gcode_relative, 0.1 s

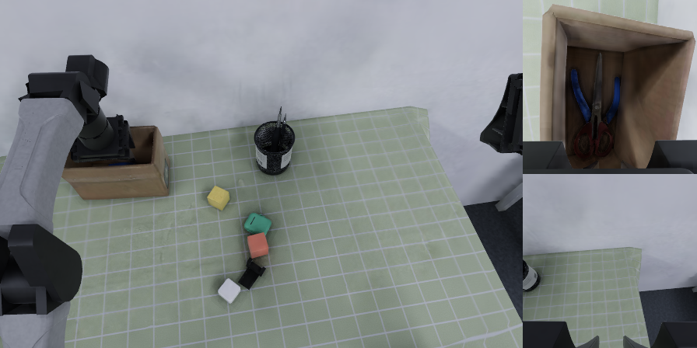R 333 -385 296, 75 -6 -66, -10 -100 -2, 26. L 544 208 107, 27 12 -95, 96 -2 27, 24. Camera 66 12 716, 53 -9 -85, -16 -99 0

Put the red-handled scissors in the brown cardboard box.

T1 G91 G1 X0.0 Y0.0 Z0.0 A0.0 B0.0 C0.0 S26.0
T2 G91 G1 X-0.9 Y-0.9 Z7.9 A0.8 B-1.2 C0.0 S24.9
